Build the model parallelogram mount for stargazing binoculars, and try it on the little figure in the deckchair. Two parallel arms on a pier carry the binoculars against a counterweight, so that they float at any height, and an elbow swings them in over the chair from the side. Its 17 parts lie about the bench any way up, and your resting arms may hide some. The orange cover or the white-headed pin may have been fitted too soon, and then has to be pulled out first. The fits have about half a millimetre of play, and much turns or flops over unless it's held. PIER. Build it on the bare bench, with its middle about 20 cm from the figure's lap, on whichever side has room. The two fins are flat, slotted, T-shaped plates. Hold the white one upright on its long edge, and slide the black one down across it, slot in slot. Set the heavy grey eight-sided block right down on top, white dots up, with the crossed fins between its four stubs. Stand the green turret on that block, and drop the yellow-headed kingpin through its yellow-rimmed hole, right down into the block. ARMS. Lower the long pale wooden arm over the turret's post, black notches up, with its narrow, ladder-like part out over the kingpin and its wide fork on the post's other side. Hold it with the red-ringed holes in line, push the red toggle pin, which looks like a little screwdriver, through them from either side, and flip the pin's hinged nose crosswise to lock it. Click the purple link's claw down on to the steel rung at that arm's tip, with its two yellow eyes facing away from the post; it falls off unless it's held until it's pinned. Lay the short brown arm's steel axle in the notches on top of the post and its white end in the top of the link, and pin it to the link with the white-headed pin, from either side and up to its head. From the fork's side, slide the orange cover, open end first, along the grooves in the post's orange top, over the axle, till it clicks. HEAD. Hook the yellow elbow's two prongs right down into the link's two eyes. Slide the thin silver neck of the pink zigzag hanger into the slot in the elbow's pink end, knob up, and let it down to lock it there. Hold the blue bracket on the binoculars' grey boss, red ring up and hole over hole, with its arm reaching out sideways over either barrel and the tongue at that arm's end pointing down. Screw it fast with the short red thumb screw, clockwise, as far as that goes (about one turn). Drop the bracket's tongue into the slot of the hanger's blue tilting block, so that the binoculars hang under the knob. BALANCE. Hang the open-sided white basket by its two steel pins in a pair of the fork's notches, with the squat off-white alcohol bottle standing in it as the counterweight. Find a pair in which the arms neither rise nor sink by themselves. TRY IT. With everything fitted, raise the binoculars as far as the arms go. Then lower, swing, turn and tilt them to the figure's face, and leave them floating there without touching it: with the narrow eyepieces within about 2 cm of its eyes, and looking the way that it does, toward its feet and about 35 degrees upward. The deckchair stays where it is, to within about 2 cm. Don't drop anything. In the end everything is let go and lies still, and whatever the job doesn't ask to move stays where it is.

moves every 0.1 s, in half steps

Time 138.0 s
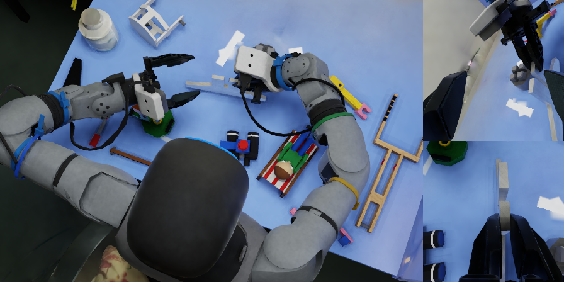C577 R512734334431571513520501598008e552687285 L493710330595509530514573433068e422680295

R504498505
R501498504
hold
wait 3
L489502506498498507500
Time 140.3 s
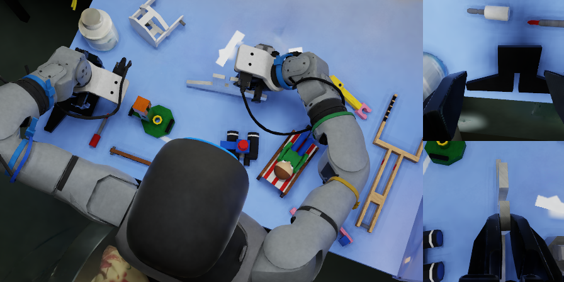C577 R512734335432572514521501598008e552687285 L438735332496599510466509406068e422665293

L430528492495492546500
L449518499497496535500
L460512501498496526500
L475504502501498515500
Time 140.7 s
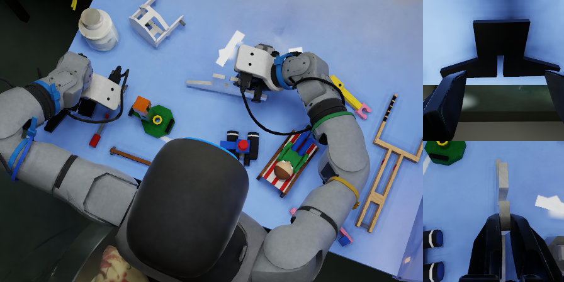C577 R512734335432572514521501598008e552687285 L431739330479597506467499406068e421671294

L485500505503498508500
L489496506502498506500
L491498505
L492498507
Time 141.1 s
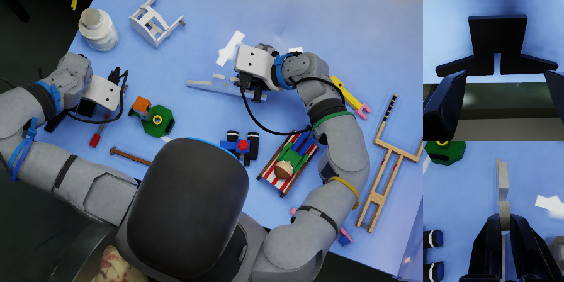C577 R512734335432572514521501598008e552687285 L430739330477597506468498405068e421671294

L494498508
L494498506
L497498503
hold
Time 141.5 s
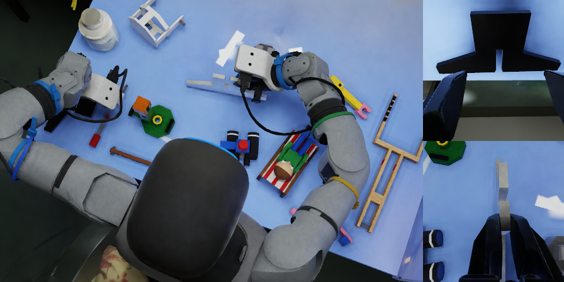C577 R512734335432572514521501598008e551687285 L429739330476597507468498405068e421671294

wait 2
R500502500
R500506500
R500508500
R503510501
R504512501
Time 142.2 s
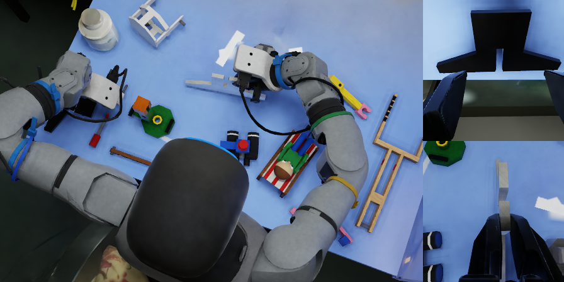C577 R511734335431571514520500598008e551687285 L429739331476597507468499405068e421671294

R504512499
R506512498
R503514497
R504512499
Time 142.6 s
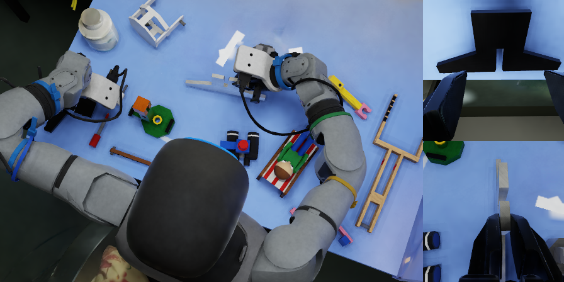C577 R511735335431571514521500598008e550688285 L429739331476597507468499405068e421671294

R503512497
R506512498
R505512496
R505512496
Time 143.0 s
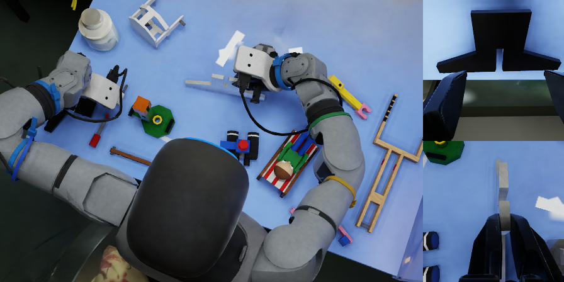C577 R511735336431571514520500598008e550688286 L429739331476597507468499405068e421671294

R505512496
R505512496
R505512496
R505512496
R500500500500500500492
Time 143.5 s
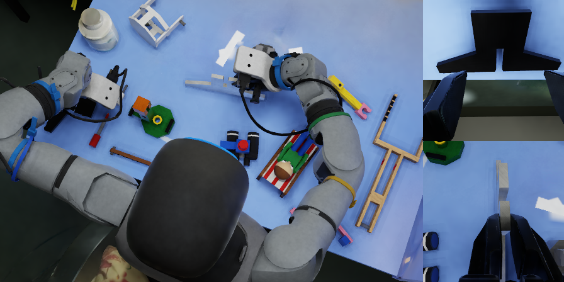C577 R511735336430570514520500598008e550688286 L429739331476597507468499405068e421672294

hold
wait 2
L498510501502500499508
L499520503502500499508
L496536501502500499505
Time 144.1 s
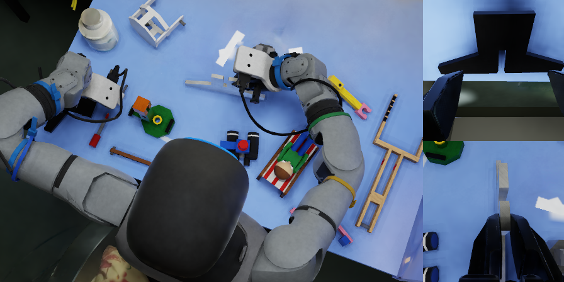C577 R511735336431570514520500598008e550688286 L429741331476597508468500405075e421673294

L494548500
L490548501
L489546499
L492536501
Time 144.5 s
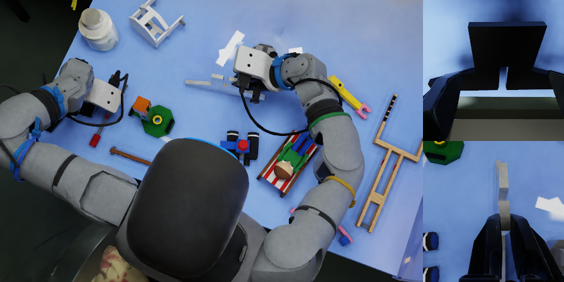C577 R511735336431570514520500598008e550688286 L428748331476597508469500405075e421679295

L494532500
L496524501
L496520499
L497512499
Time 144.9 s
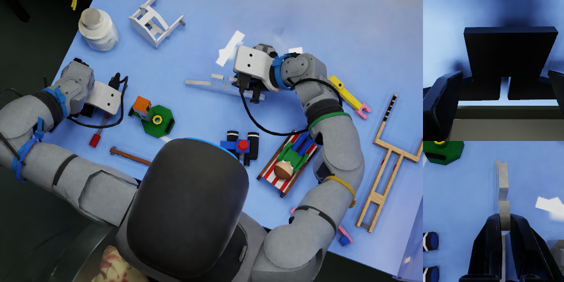C577 R511735336431570514520500598008e550688286 L427752332476597508469500405075e422682295

L499506498
L501504497
L503504497
L503504497
L503504497
L501502497
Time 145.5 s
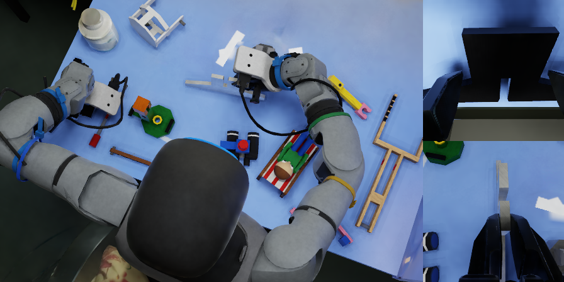C577 R511735336431570514520500598008e550688286 L427753332476597508468500405075e422683295

hold
hold
L500500500502500499460
L500500500502500499460
L499500498500500500460
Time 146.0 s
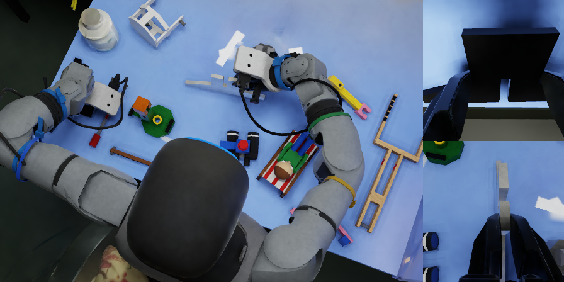C577 R511735336431570514520500598008e550688286 L427753332476597509468500405060e422683295

L499500498500498500460
L499500498500500500460
L500500500500500500460
hold
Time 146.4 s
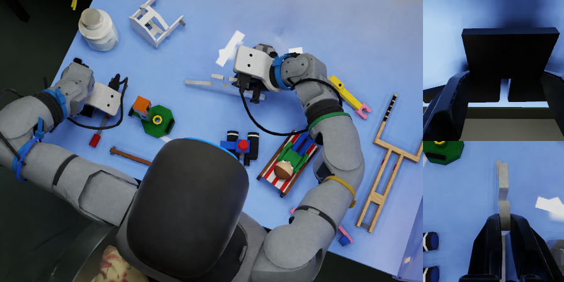C577 R511735336431570514520500598008e550688286 L427753332476597509468500405060e421682295

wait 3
L500490500
L502480499
L500470500
L501464504
L504460501502506499490
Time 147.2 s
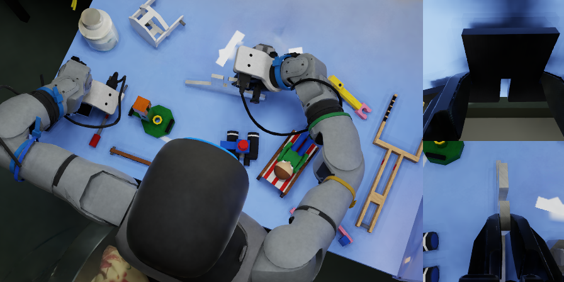C577 R511735336431570514520500598008e550688286 L426748331475597508468500405060e421678294

L511458496502514499490
L521460487502532499490
L530464481501544497490
L535470478499556498490
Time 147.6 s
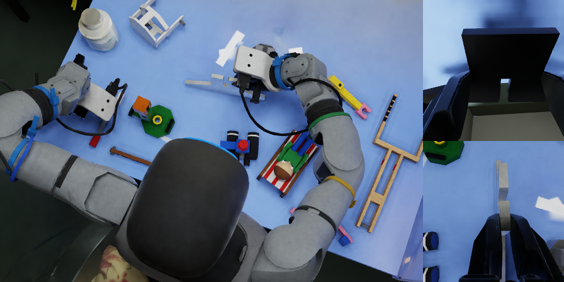C577 R511735336431570514520500598008e550688286 L429741329477596514450500413060e422668293

L538476476499560498490
L530486483497562499490
L521492495498564501490
L511506513498564501490
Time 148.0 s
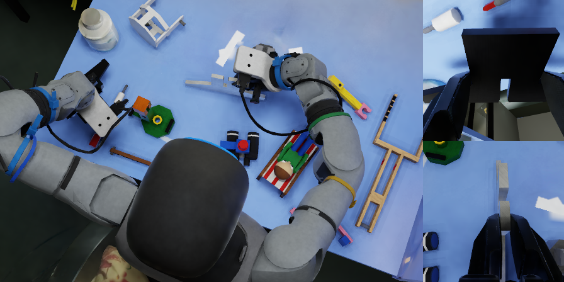C577 R511735336431570514520500598008e550688286 L434738327485597520422501437060e423662292

L498512526499562504490
L491518541501560504490
L490520550501560504490
L485522549501552504490
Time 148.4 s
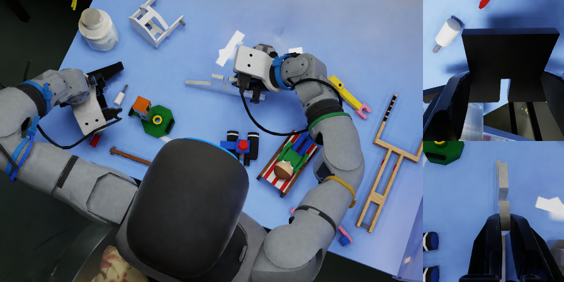C577 R511735336431570514520500598008e550688286 L435743333493597522405501468060e422668293

L485520548504544505490
L484524533502528506490
L488530519502516506490
L489528510501506504490
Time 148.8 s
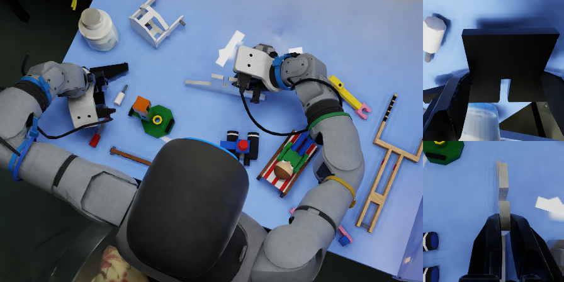C577 R511735336431570514520500598008e550688286 L434748337496597523401500485060e421677294

L492522509
L494512506
L496504506
L496498508
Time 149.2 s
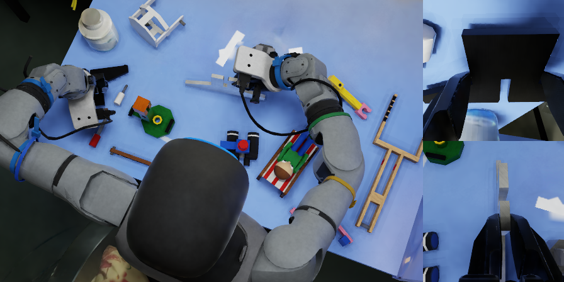C577 R511735336431570514520500598008e550688286 L433751337496597523401499485060e421679295

L498498507
L500498506
L499496504
L499498504
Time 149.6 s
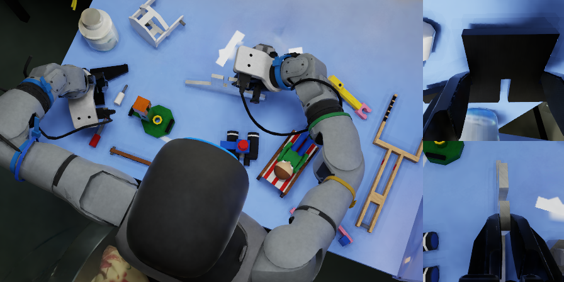C577 R511735336431570514520500598008e550688286 L433750337496597524401499485060e421679295

L499498503
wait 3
L498502501
L498506501
L498510501
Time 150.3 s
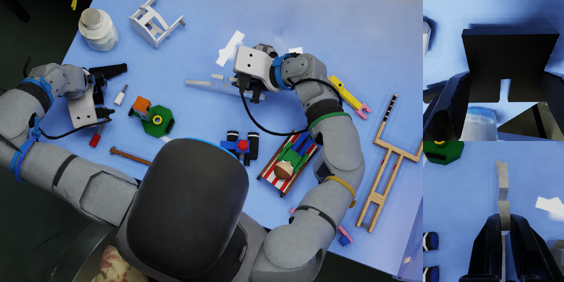C577 R511735336431570514520500598008e550688286 L432751338495597524401499485060e421679295

L502514499
L502514499
L503512501
L503510501
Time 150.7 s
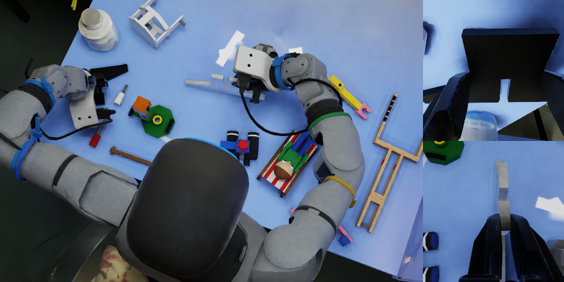C577 R511735336431570514520500598008e550688286 L433752338496597525401499485060e421681295

L502512499
L501510496
L500500500500500500490
L500500500
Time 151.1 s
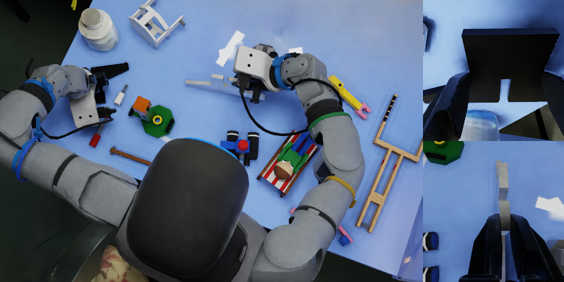C577 R511735336431570514520500598008e550688286 L433753339496597526401500485060e422681295

hold
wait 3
L502502499500500500514
L502502499500500500512
L502502499500500500510
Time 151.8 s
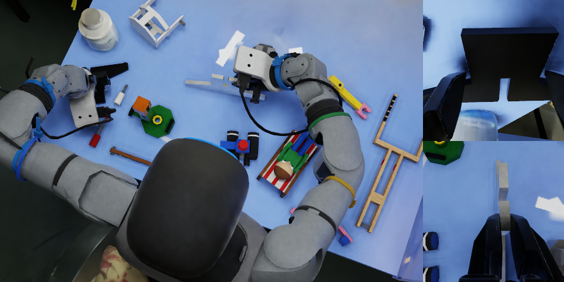C577 R511735336431570514520500598008e550688286 L433752339495596526401499485070e422681295

hold
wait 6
L501490496
L500480494
L501472491
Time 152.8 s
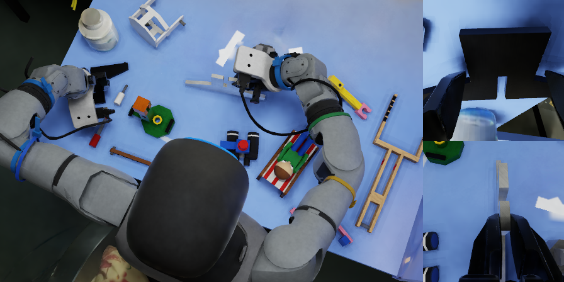C577 R511735336431570514520500598008e550688286 L432751338494596526401498485070e421679295

L506468492
L507462489503500497500
L508456487508500497500
L509460489516500499500
